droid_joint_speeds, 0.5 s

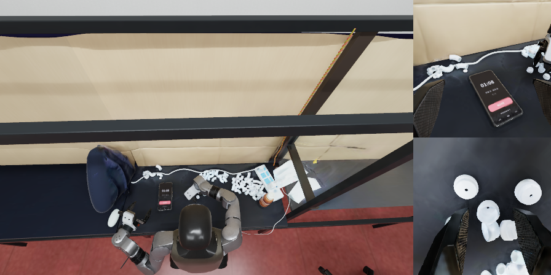R joints -74 -17 73 25 -16 22 73, 291 0 18, 3 4 -100, 77 64 5, 38. L joints 15 17 73 -38 -21 44 -83, 168 273 184, 89 -38 -23, -39 -92 4, 82. Camera -81 -13 1233, 53 -3 -85, -1 -100 2

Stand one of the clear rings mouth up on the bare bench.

[0.00, 0.00, 0.00, -0.01, 0.00, 0.01, 0.01, 0.55, 0.00, 0.00, 0.00, 0.00, 0.00, 0.00, 0.00, 0.00]
